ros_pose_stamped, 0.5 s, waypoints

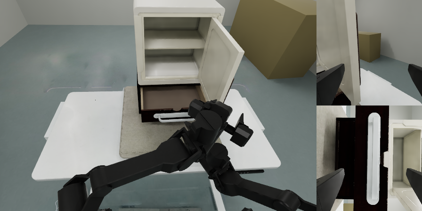R 326 -57 198, 90 44 -3, 2 2 100, 84. L 271 -158 390, 76 -65 0, -65 -76 -1, 86. Camera -101 74 778, 70 -2 -71, 0 -100 3
right_pose: {position: {x: 0.3260, y: -0.0575, z: 0.1985}, orientation: {x: 0.376, y: 0.610, z: 0.589, w: 0.373}}
right_gripper: {position: 0.0842}
left_pose: {position: {x: 0.2714, y: -0.1579, z: 0.3896}, orientation: {x: 0.664, y: -0.247, z: 0.664, w: 0.241}}
left_gripper: {position: 0.0855}

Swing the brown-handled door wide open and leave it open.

right_pose: {position: {x: 0.3262, y: -0.0575, z: 0.1981}, orientation: {x: 0.379, y: 0.611, z: 0.590, w: 0.369}}
right_gripper: {position: 0.0860}
left_pose: {position: {x: 0.2608, y: -0.1580, z: 0.3895}, orientation: {x: 0.661, y: -0.256, z: 0.660, w: 0.249}}
left_gripper: {position: 0.0857}
